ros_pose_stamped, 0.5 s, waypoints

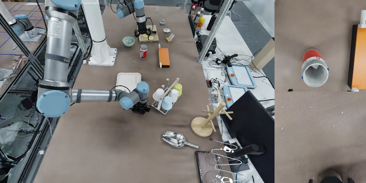R 418 -627 21, 0 0 -100, -97 25 0, 61. L 409 11 209, 18 -14 -97, 98 1 18, 87. Camera 413 -1138 1000, -3 58 -81, 100 6 0
right_pose: {position: {x: 0.4178, y: -0.6267, z: 0.0211}, orientation: {x: -0.614, y: 0.789, z: 0.000, w: 0.000}}
right_gripper: {position: 0.0614}
left_pose: {position: {x: 0.4094, y: 0.0106, z: 0.2092}, orientation: {x: 0.704, y: 0.702, z: 0.014, w: 0.111}}
left_gripper: {position: 0.0869}

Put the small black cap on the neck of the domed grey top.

right_pose: {position: {x: 0.4181, y: -0.6262, z: 0.0189}, orientation: {x: -0.614, y: 0.789, z: 0.001, w: -0.001}}
right_gripper: {position: 0.0000}
left_pose: {position: {x: 0.4092, y: 0.0105, z: 0.2098}, orientation: {x: 0.705, y: 0.701, z: 0.013, w: 0.109}}
left_gripper: {position: 0.0876}
